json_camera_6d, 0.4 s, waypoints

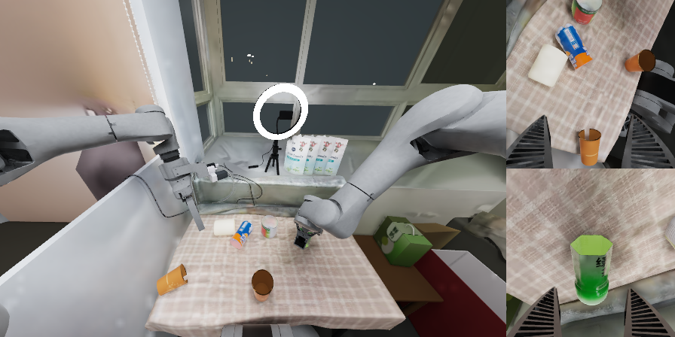R 255 277 688, 28 45 85, -83 -33 45, 99. L -207 191 552, 25 92 30, 47 16 -87, 119. Base. Camera 668, 2 -86 -50
{"right": {"position": [0.255, 0.277, 0.688], "rotation": [-0.483, 0.830, -0.279, -0.828, -0.329, 0.453], "gripper": 0.099}, "left": {"position": [-0.207, 0.191, 0.552], "rotation": [0.847, -0.354, 0.397, 0.472, 0.156, -0.868], "gripper": 0.119}, "base": [0.000, 0.000, 0.000]}

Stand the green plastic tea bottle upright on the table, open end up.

{"right": {"position": [0.256, 0.309, 0.708], "rotation": [-0.469, 0.837, -0.281, -0.832, -0.312, 0.459], "gripper": 0.099}, "left": {"position": [-0.207, 0.191, 0.552], "rotation": [0.846, -0.354, 0.399, 0.473, 0.155, -0.867], "gripper": 0.119}, "base": [0.000, 0.000, 0.000]}
